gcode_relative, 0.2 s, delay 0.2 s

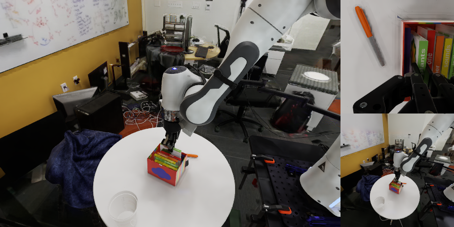R 562 -60 116, 0 1 -100, 29 96 1, 11. Camera 486 473 668, 13 -81 -57, -98 -19 4

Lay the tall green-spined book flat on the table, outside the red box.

G91 G1 X0.5 Y0.3 Z28.6 A0.0 B0.0 C0.0 S0.1
